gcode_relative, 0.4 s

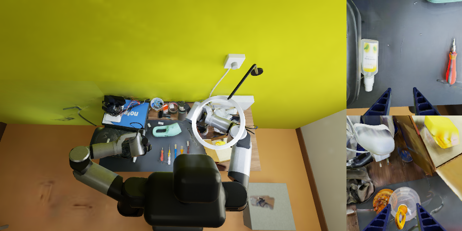R 404 -187 158, -8 -45 -89, -99 16 1, 33. L 260 246 151, 14 0 -99, 0 -100 0, 29. Camera 61 57 1308, 36 -1 -93, 2 -100 1

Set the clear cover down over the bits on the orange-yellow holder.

T1 G91 G1 X23.5 Y2.3 Z0.1 A-0.4 B-0.5 C4.8 S0.0
T2 G91 G1 X0.0 Y0.0 Z0.0 A0.0 B0.0 C0.0 S29.4
